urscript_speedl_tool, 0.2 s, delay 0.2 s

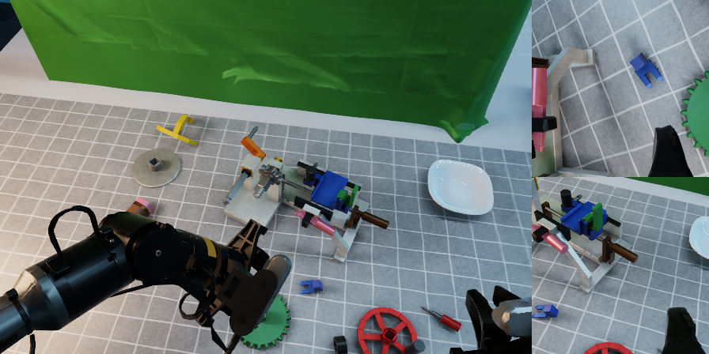R 247 422 130, -2 52 85, 99 -9 8, 20. L -7 529 190, 52 84 13, -51 43 -75, 35. Camera 661, 0 82 58, 100 0 0

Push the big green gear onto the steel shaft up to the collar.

speedl(in_tool([0.000, 0.000, 0.000, 0.00, 0.00, 0.00]), a=5) # right
rq_move(203) # right
speedl(in_tool([0.023, 0.073, 0.039, -0.31, -0.50, 1.20]), a=5) # left
rq_move(162) # left
